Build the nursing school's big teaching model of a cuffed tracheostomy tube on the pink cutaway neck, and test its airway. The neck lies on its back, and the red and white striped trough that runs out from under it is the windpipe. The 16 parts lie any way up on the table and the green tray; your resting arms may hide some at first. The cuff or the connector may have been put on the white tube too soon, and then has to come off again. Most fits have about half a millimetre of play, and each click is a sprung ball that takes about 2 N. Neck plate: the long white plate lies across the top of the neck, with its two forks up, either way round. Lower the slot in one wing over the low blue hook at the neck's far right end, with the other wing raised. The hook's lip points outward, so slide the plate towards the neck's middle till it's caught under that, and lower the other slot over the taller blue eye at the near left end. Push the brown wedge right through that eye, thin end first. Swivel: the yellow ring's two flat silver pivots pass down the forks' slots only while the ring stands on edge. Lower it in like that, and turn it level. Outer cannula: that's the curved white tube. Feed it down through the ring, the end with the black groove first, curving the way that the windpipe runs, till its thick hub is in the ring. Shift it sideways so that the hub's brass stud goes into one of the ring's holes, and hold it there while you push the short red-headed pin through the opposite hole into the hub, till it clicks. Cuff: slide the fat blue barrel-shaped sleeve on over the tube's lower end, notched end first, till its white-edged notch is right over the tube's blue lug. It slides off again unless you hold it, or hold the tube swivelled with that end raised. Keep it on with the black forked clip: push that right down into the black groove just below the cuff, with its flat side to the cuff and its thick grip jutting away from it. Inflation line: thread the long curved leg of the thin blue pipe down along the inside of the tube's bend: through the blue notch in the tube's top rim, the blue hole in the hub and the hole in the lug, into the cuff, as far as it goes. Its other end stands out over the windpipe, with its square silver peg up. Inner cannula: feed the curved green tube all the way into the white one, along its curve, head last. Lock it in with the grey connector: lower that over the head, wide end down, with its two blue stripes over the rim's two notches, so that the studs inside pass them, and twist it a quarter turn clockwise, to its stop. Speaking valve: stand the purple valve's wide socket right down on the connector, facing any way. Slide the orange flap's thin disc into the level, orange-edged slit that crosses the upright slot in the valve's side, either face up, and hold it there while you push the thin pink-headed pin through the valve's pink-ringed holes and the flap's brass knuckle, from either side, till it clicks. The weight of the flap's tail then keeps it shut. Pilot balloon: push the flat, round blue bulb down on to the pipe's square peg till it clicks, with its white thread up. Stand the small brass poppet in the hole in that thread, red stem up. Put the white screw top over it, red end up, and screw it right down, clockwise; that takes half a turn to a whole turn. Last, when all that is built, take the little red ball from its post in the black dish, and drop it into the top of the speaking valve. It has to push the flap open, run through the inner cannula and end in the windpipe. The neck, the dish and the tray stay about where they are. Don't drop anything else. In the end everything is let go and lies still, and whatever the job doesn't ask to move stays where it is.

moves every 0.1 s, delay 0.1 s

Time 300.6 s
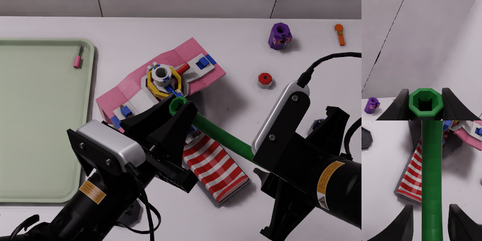C565 R526642301465580549549471582027 L497629314558489581569453444025

R500491499500499504500 L502504502506500509490
R499482498499498507500 L504508503511500519490
R494479520500499519540 L507510507519500530490
R489482543500501528540 L509512509523501537490
R492489560501508532540 L510508513528500541490
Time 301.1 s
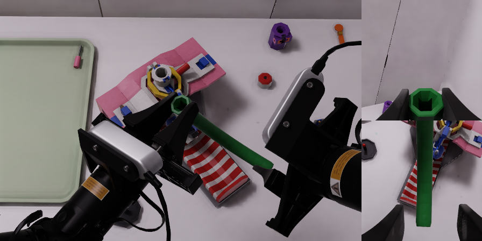C565 R526638304456576548552478582051 L497632316560491580576476440025

R499498566501515531537 L510505515530500541490
R502520556500511518524 L511503516532500541490
R502539545500504506508 L511502516532501541490
R500544529501497497500 L510503515532501541490
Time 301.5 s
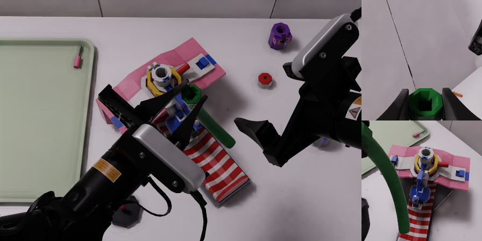C565 R526640323442561554565496576097 L500634322564493577574533441025

R500538519503495494500 L509505515532501541490
R501523511503497495500 L508509516532501541490
R501513507 L507512517531501542490
R502506505 L505515517527501538490
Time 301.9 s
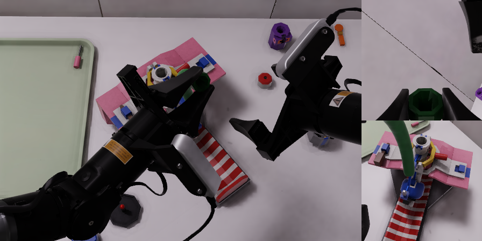C565 R525650328442563551561492579098 L502636328568496573546580462025

R502506504 L503517516523501534490
R502506503 L500521512514501521490
R502505503 L498524508507501510490
R501504502 L498516504502501503490
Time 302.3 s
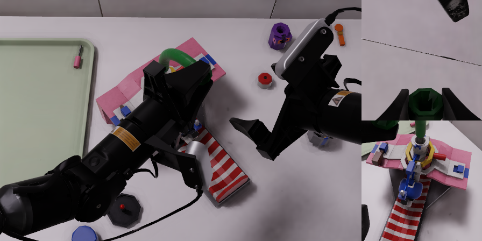C565 R525650328442563552561491579098 L502642333569503572515597482025

R501503501 L498508501
R501502501 L498502500
L498501500
L497501500
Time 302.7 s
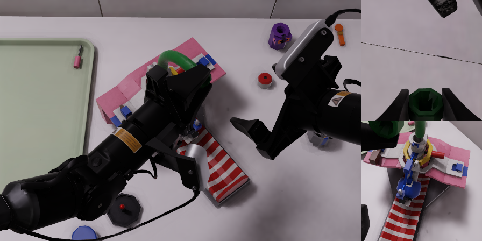C565 R526651329443563552561491578098 L502645334570504571512598483025

L498501500
L498501500
hold
hold
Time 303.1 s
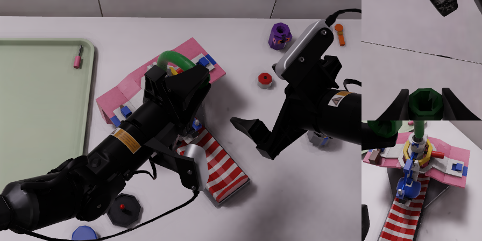C565 R526651329443563552561491578098 L502645334570503571513598483025

hold
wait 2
L498499501499499498490
L497499502498498497490
L498501502498499498490
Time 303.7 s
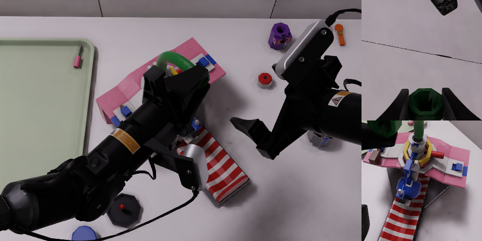C565 R526651329443563552561491578098 L501645334570503572514598483025

L499503502498500499490
L498504502497500499490
L497504503496500498490
L497505503496500498490
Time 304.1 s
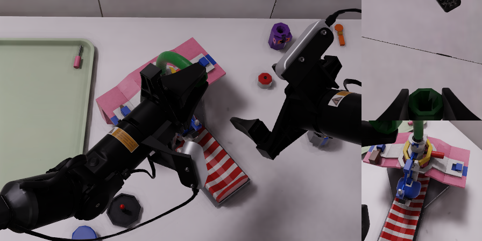C565 R526651329443563552561491578098 L501645335569503572516597481025

L497506503495500497490
L498506502496500499490
L499505501
L500504500
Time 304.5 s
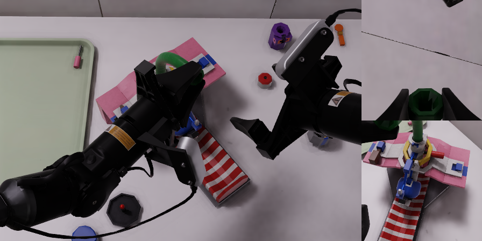C565 R526651329443563552561491578098 L499646336569503572520595478025

L501504500
L501504500
L501503500
L500503500
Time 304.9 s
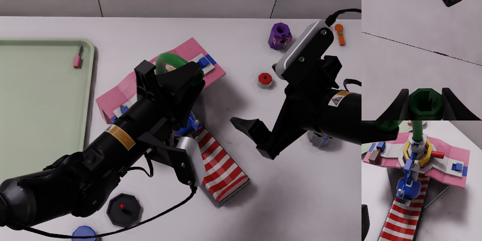C565 R526651329443563552561491578098 L499646336569503572519595477025

L500502500
hold
hold
hold
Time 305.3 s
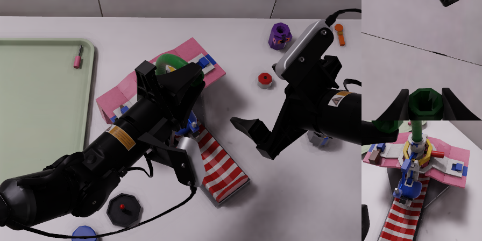C565 R526651329443563552561491578098 L500647336569504572519595477025

hold
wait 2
L499500501499500499490
L498501503498500497490
L497501504496500496490
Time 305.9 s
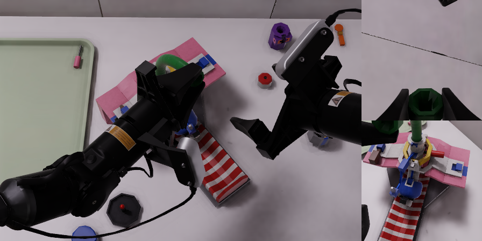C565 R526651329443563552561491578098 L499647336569505572519595476025

L497502504496500496490
L497501504496501496490
L496501505495501496490
L496501505495501496490
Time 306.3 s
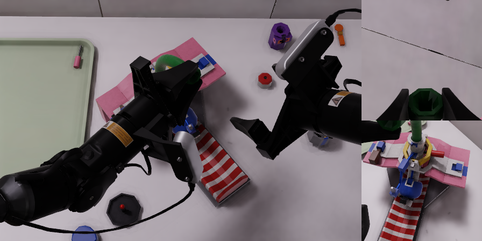C565 R526651329443563552561491578098 L498648337569505572523593471025

L496501505495500496490
L498501504496500497490
L499500502498500498490
hold
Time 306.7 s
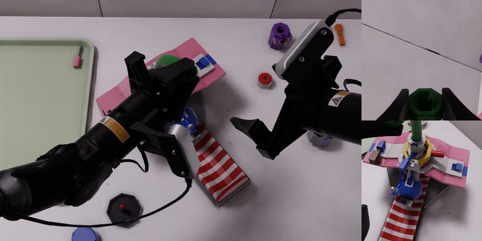C565 R526651329443563552561491578098 L497648339570506571526591467025

hold
hold
L499501501498500499490
L498502503497500498490
L497502504496500497490
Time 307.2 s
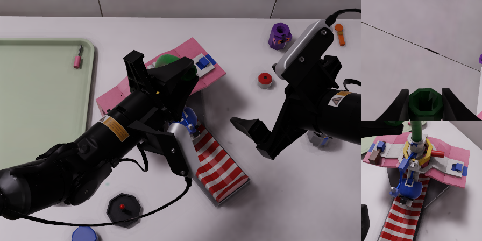C565 R526651329443563552561491578098 L497648339570506571527590466025

L497503504495500497490
L497503504495500497490
L498504504495501497490
L497505504494501497490
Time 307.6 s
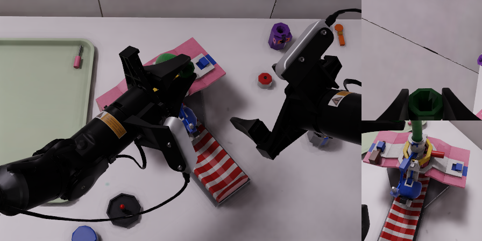C565 R526651329443563552561491578098 L496648340570506571530588463025

L497506505493500497490
L497506505493500496490
L497506505493500496490
L497505505494500496490
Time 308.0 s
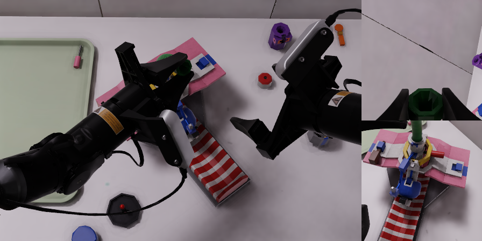C565 R526651329443563552561491578098 L495650341570508570532585458025

L497505505494500497490
L497505505494500496490
L497504505494500496490
L497504504495500496490
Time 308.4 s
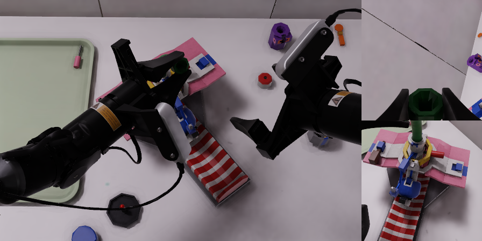C565 R526651329443563552561491578098 L494651343571510570536580452025

L497504504495500496490
L497504504495500496490
L497504505495500496490
L497503505495501496490
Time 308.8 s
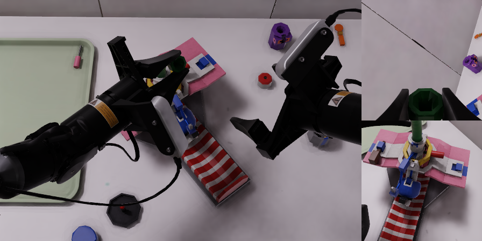C565 R526651329443563552561491578098 L493652344571511569539576448025

L498503504495501496490
L498503504495500496490
L498503504495500496490
L497502504495500496490
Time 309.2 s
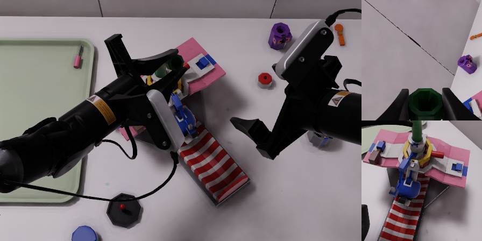C565 R526651329443563552561491578098 L492654346572512568542571443025

L497503504496501496490
L498501503497500497490
hold
hold
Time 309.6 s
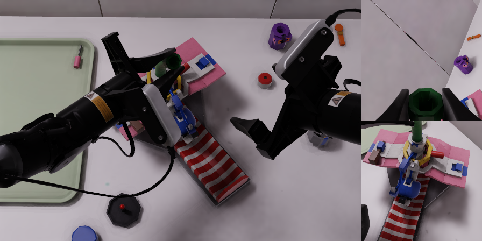C565 R526651329443563552561491578098 L492655347572513568544567440025

hold
L500500501
L500500501499500498490
L498502503497500497490
L497503504495500495490
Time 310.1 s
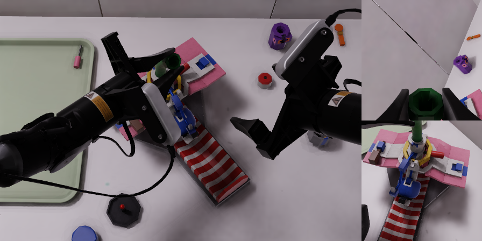C565 R526651329443563552561491578098 L492655347572513568545565439025

L498503504496501496490
L498504504495501496490
L498504504495501495490
L498504503496500496490
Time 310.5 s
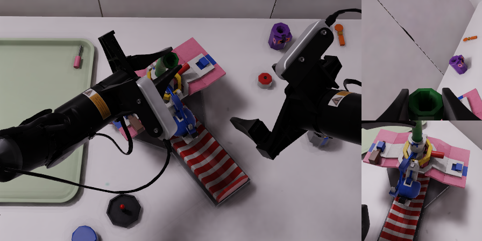C565 R526651329443563552561491578098 L491657348573514567548559435025

L498504503496501496490
L498504503495501495490
L498504503495501495490
L498504504495500495490
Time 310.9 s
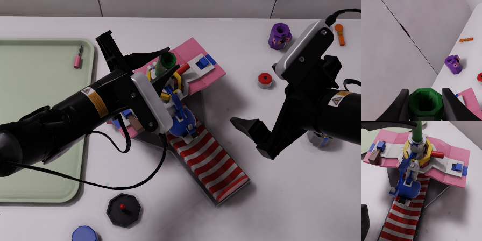C565 R526651329443563552561491578098 L490659349574515566551552431025

L498505504495501495490
L498504503495501496490
L498505503495501496490
L498505503495501495490
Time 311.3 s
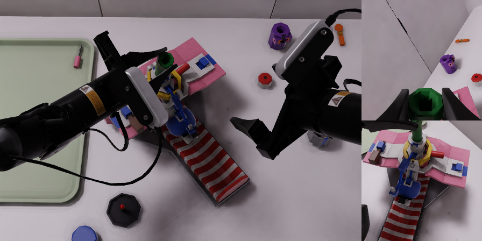C565 R526651329443563552561491578098 L489661351575516565553545428025

L499505503495500495490
L499505503495500495490
L499505503495501496490
L499505503495501496490
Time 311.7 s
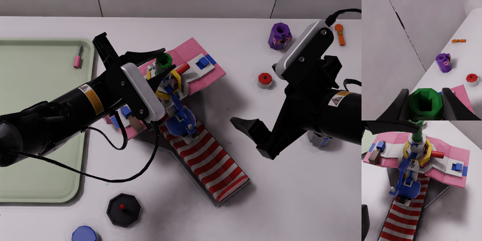C565 R526651329443563552561491578098 L488663352575517564556536425025

L499505502495501496490
L499506502495501495490
L499505502496501495490
L499505502495501495490
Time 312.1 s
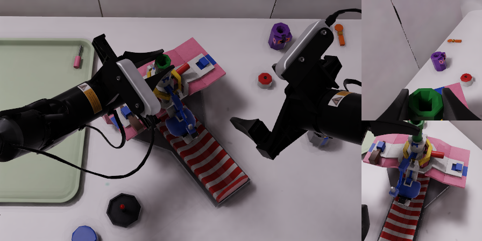C565 R526651329443563552561491578098 L488666352576517563557528423025

L499505502495501495490
L499505502495501496490
L499505502495501496490
L500506501495501495490
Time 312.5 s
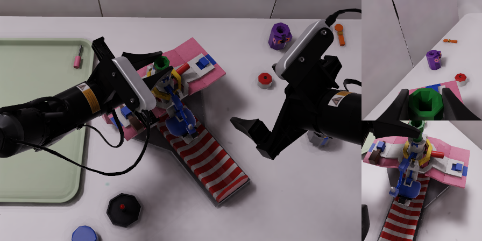C565 R526651329443563552561491578098 L487668353577518561558520421025

L500506501496500495490
L500506501495500495490
L499506501495501495490
L499505501495501496490
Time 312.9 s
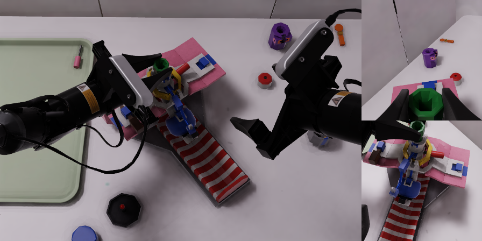C565 R526651329443563552561491578098 L487670353578518560559511420025

L500502501498501497490
hold
hold
hold
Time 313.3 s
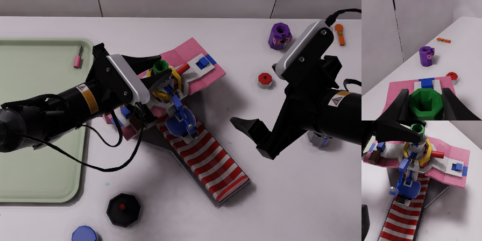C565 R526651329443563552561491578098 L487672354579518559559507420025

hold
hold
L500499500500500500514
L500500500500500500509
L497499497
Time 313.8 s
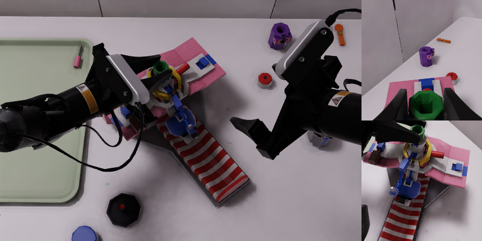C565 R526651329443563552561491578098 L487672354579518559559506420031

L495497495
L495497494
L495496492
L495496491
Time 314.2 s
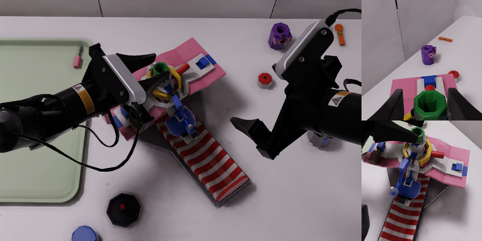C565 R526651329443563552561491578098 L485672354578518560560507420034

L494496491
L494496491
L496496493
L499496494
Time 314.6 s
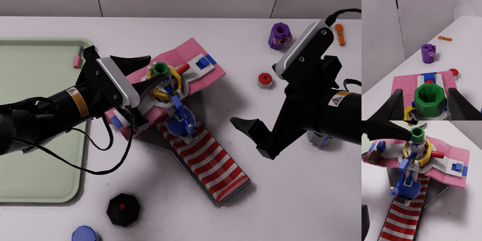C565 R526651329443563552561491578098 L483671352578518560559507420034

L500497495
L500497496
L500498496
L501498496
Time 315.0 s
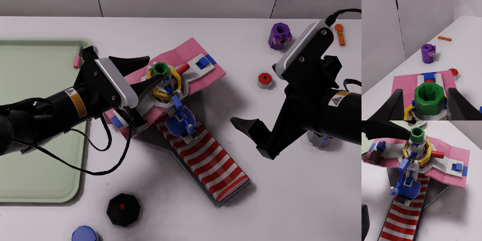C565 R526651329443563552561491578098 L483671352578518560559507420034

L501498497
L501498498
L500499499
hold
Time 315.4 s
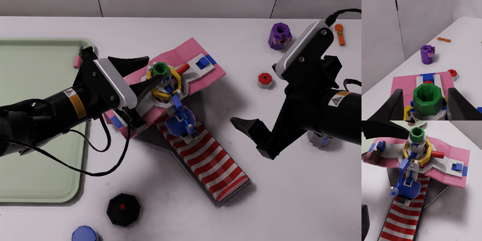C565 R526651329443563552561491578098 L483670351578518560559506420034

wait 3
R506512503492507500500 L490498491500500501500
R513524507485514500500 L479496482500499503500
R522539511476524500500 L468497469500499505500
R529547512471530499500 L462498461499499506500
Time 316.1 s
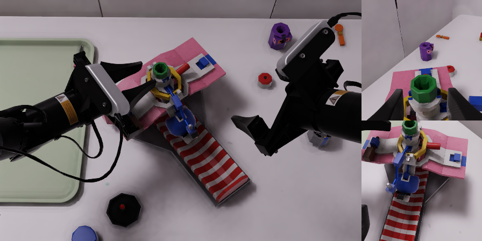C565 R527656330447568551569499573098 L478669347578519560559507420034

R534551511470536498479 L464502457499499507500
R536551512471539497479 L469504457499499507500
R539550512474542496477 L477506464499500506500
R541549511476544495486 L482507471499500505500
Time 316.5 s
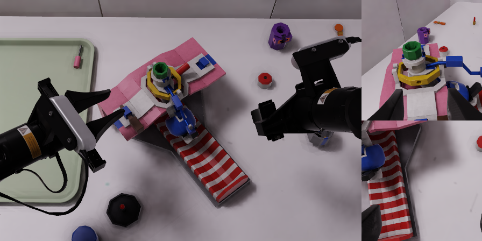C565 R537672333468585542591516537074 L467668333576524560560511421034

R543547509480546493493 L489506483499499503500
R545546507482547491500 L495504493
R544541508487544490500 L498502499
R542537508491542490500 L498501501
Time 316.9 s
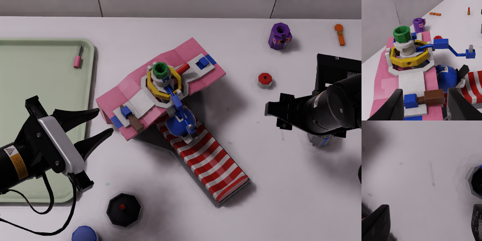C565 R548689335494595530598511484064 L464670327575527560559513420034

R535528509496534491500 L498501501
R529522509499527492500 L498501502
R519511508500516495500 L499501501
R510503506501508497500
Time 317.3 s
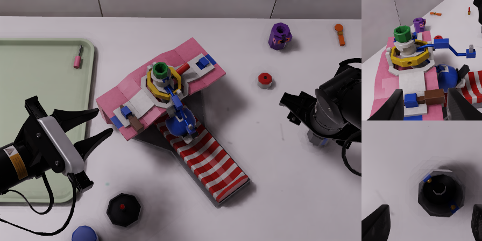C565 R557699338512597522586501449064 L463670327575527560559513420034

R505498504501503498500
R503497503
R503497502
R503498502
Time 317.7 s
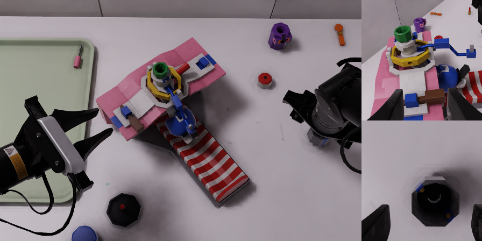C565 R558700338514596522584500446064 L463670327575527560559513421034

R502498501
hold
hold
hold
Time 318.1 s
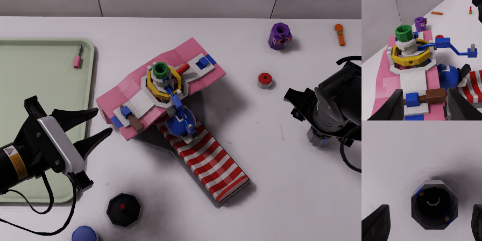C565 R559699339516596522584499445064 L463670327575527561560513421034

hold
hold
R501507500
R501512501
R501515502
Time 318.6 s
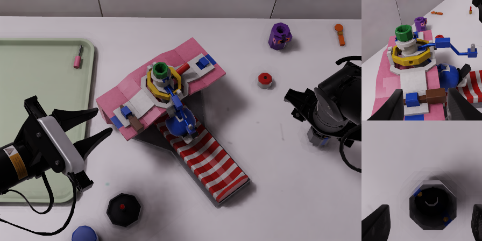C565 R559700339516596522584498445064 L463670327575527561560513421034

R500512501
R500511500
R500510500
R501511500500499501500
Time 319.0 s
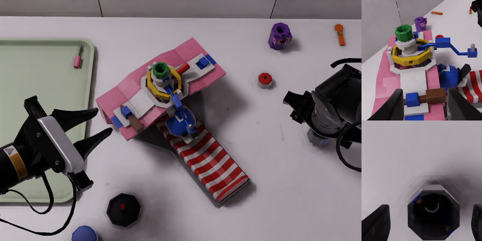C565 R560703340517596522583498445064 L463670327575527561560513421034

R501511500
R500510500
R500510500
R500507500
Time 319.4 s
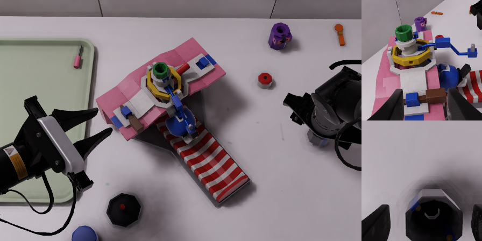C565 R560706340517596521584498445064 L463670327575527561560513421034

R500505499
R499504498
R499503498
R499503498
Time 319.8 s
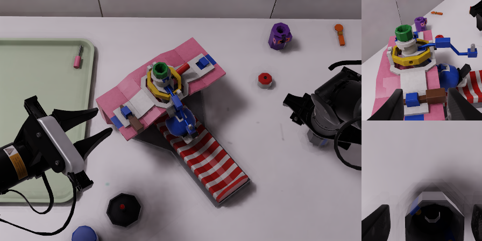C565 R560706340517596521584498445064 L463670327575527561560513421034

R499502499
R500501499
hold
hold
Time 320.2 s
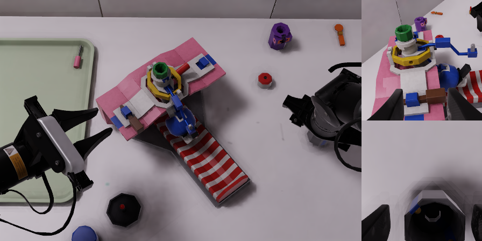C565 R560707340516596522584498446064 L463670327575527561560513421034

hold
hold
R500500501500500500468
R500500500500500500468
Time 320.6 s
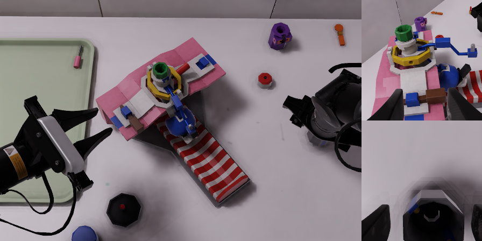C565 R560707340516596522584498446056 L463670327575527561560513421034

R500500500500500501482
R500500500500500500491
R500500500500500500491
R499500500500500500491
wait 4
R496485500500501502490 L504490504497494491500
R492470500500502503490 L509481508493488482500
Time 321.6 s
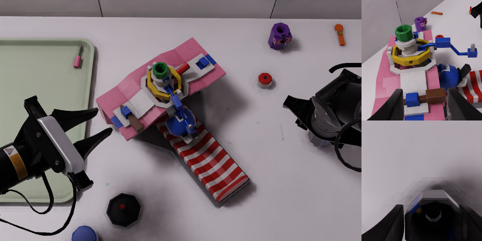C565 R560707340516596522584499446041 L463670327574527561560512421034

R470462502501513513490 L512470510488481470500
R450460504501523522490 L512463511485477462500
R434458504500529530490 L509461510483476456512
R429454503498531533490 L506461509481477454512
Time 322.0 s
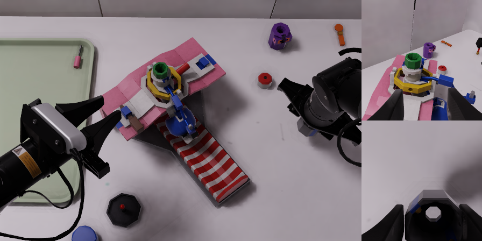C565 R551697341504598522573511433041 L468661330567513573574481436036

R430448502496528534490 L502463505480479452515
R432444500495526534490 L500465502480481451510
R435440496493523533490 L499467499480483451505
R436437492491521533490 L498468497480485450500
